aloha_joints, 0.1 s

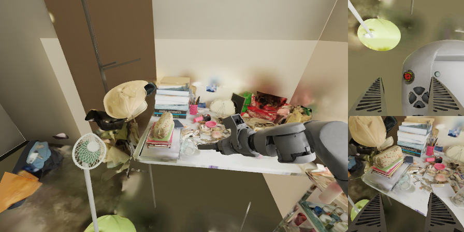R joints -43 -43 2 -138 104 -74 -56, 533 -150 214, 71 29 -65, 38 -93 0, 119. L joints 92 2 -2 -116 -1 64 -2, 162 250 -256, 18 1 -98, 1 -100 0, 119. Base. Camera 47 23 645, 86 -1 -51, -1 -100 0
[1.597, 0.028, -0.035, -2.022, -0.012, 1.118, -0.028, 0.99, -0.748, -0.747, 0.037, -2.406, 1.819, -1.300, -0.974, 0.99, 0.000, 0.000, 0.000]

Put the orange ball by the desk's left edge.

[1.597, 0.028, -0.035, -2.022, -0.011, 1.118, -0.028, 0.99, -0.749, -0.747, 0.037, -2.406, 1.819, -1.300, -0.974, 0.99, 0.009, -0.003, 0.006]
